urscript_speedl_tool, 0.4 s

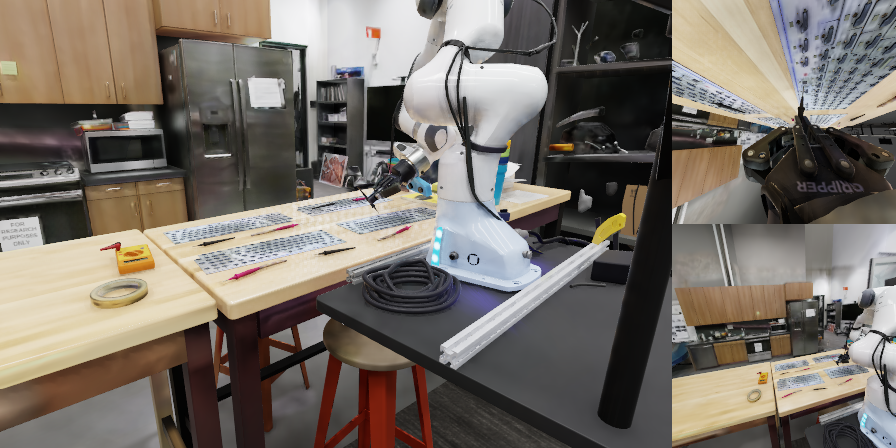R 113 297 1252, -76 60 -25, 32 1 -95, 10. Camera 358, 0 29 96, 100 1 0

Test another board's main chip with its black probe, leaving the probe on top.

speedl(in_tool([0.008, 0.051, 0.024, -0.16, 0.81, -0.16]), a=5)
rq_move(255)
